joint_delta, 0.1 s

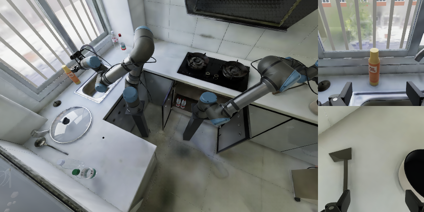R joints -155 -139 -60 -33 80 6, 235 -1228 165, 10 -64 -76, -97 -24 8, 87. L joints 11 -67 -145 2 61 16, 176 769 316, 34 84 -42, 93 -38 0, 87. Camera -562 7 977, 52 7 -85, 8 -100 -3

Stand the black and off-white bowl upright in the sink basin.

R468475524505467528501 L500500500500500500501
